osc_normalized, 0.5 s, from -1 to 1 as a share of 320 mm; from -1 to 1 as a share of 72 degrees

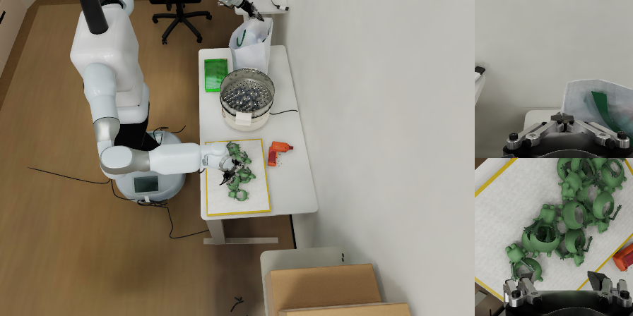R 515 -471 163, 28 11 -95, 67 69 27, 76. L 730 433 301, 73 1 -68, -1 -100 -3, 3. Camera 469 -1011 1415, 4 45 -89, 100 -8 0

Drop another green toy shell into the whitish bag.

[-0.019, -0.149, -0.084, -0.033, -0.007, 0.012, -0.64, 0.000, 0.000, 0.000, 0.000, 0.000, 0.000, 1.00]
